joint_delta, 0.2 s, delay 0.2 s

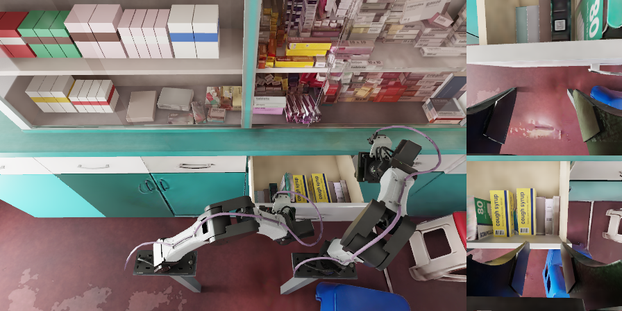R joints -37 80 58 -35 -23 -31, 292 -425 331, 63 2 -78, 2 -100 0, 47. L joints -78 134 80 -29 -44 -73, 179 -113 138, 70 6 -71, 0 -100 -9, 85. Camera -165 26 1185, 53 2 -85, 2 -100 -1

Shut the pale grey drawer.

R500500500500500500499 L500468442576493509501
